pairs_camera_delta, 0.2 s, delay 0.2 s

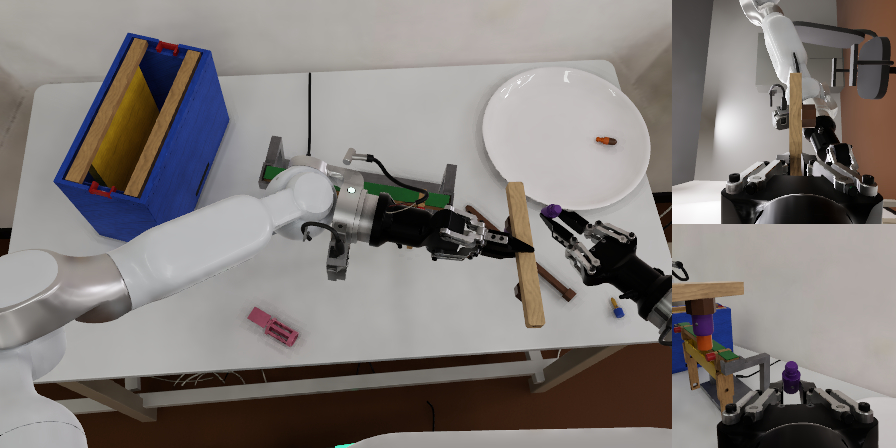R 308 -14 928, -60 -59 54, 78 -58 22, 19. L 233 33 798, 97 21 -10, 0 41 91, 14. Camera 1081, 0 -40 -91

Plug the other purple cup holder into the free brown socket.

R: position x=-9 y=+37 z=-36 rotation rx=-1.1 ry=-0.8 rz=-6.7 grip=-19 | L: position x=+0 y=+0 z=+0 rotation rx=+0.0 ry=+0.1 rz=+0.0 grip=-14
